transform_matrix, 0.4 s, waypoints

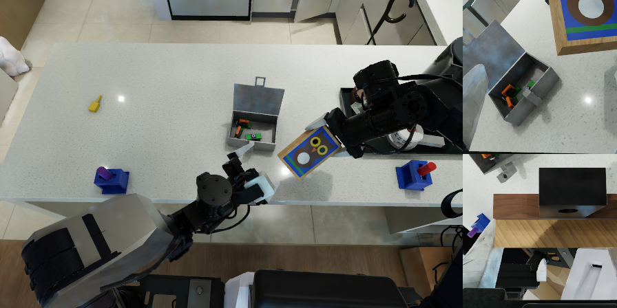R 366 -122 160, 9 53 -85, -54 -69 -48, 76. L 296 17 164, 74 -64 -23, -65 -58 -49, 97. Camera 72 74 691, 43 2 -90, 4 -100 0
right matrix: 0.835 -0.544 0.089 0.366 -0.503 -0.686 0.526 -0.122 -0.225 -0.483 -0.846 0.160; gripper: 0.076
left matrix: -0.180 -0.654 0.735 0.296 -0.509 -0.577 -0.638 0.017 0.842 -0.489 -0.229 0.164; gripper: 0.097

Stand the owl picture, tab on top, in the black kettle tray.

right matrix: 0.879 -0.416 0.234 0.387 -0.475 -0.808 0.348 -0.172 0.044 -0.417 -0.908 0.164; gripper: 0.035
left matrix: -0.042 -0.632 0.773 0.375 -0.562 -0.625 -0.542 0.055 0.826 -0.458 -0.329 0.135; gripper: 0.092
